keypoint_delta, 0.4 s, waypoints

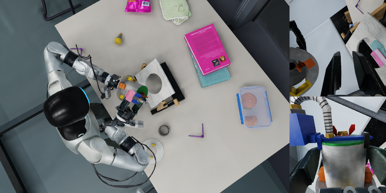R -29 907 222, 54 -42 73, 51 85 11, 71. L -69 1040 283, 89 11 -44, 16 83 53, 18. Camera 1229, 0 97 24, 100 0 0

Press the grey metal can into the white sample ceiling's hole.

R499486504536529500509515487 L512512511506465497485476479
